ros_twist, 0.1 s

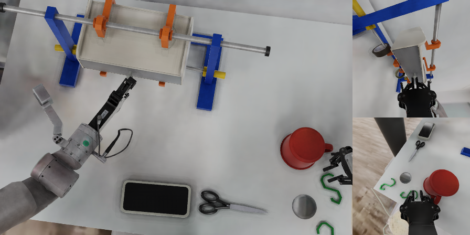R 320 -326 50, -30 57 -77, 89 45 -1, 19. L 444 158 144, 89 -45 -10, 2 -18 98, 6. Camera 129 14 1100, 25 3 -97, 13 -99 0

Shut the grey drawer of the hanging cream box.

right_twist: {linear: {x: 0.005, y: 0.000, z: 0.003}, angular: {x: 0.00, y: 0.00, z: 0.00}}
right_gripper: {position: 0.020}
left_twist: {linear: {x: 0.007, y: -0.002, z: 0.018}, angular: {x: -0.01, y: -0.05, z: 0.01}}
left_gripper: {position: 0.006}
